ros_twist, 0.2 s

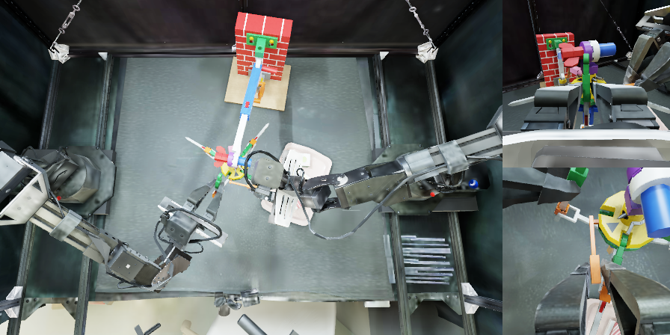R -51 -24 216, 17 70 -69, 97 -24 0, 7. L -50 55 237, 85 -52 -10, -52 -85 0, 7. Camera -165 -10 877, 23 -1 -97, -1 -100 1

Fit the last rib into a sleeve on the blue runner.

right_twist: {linear: {x: 0.000, y: 0.000, z: 0.000}, angular: {x: 0.00, y: 0.00, z: 0.00}}
right_gripper: {position: 0.000}
left_twist: {linear: {x: -0.011, y: 0.005, z: -0.026}, angular: {x: 0.00, y: 0.00, z: 0.00}}
left_gripper: {position: 0.000}
